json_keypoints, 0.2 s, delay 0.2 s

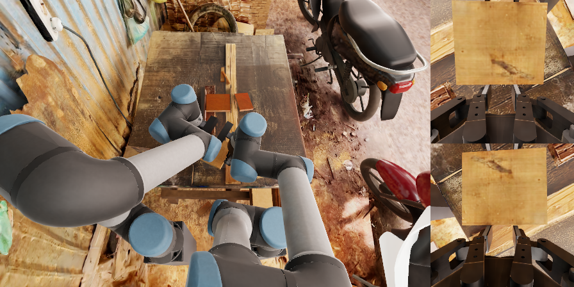R 291 -76 105, 10 17 -98, 85 -53 0, 30. L 362 38 93, -11 -15 -98, -85 53 1, 30. Camera -100 9 947, 47 -3 -88, -5 -100 1
{"right": {"points": [278.3, -96.8, 222.2, 269.5, -63.0, 104.7, 311.7, -89.4, 104.5]}, "left": {"points": [374.8, 56.1, 211.3, 340.6, 50.8, 93.7, 382.9, 24.7, 93.1]}}

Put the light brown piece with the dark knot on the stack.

{"right": {"points": [316.4, -33.7, 256.8, 291.7, -3.2, 140.7, 341.6, -6.8, 139.9]}, "left": {"points": [329.3, 140.0, 252.6, 301.1, 121.5, 134.8, 350.6, 117.9, 134.0]}}
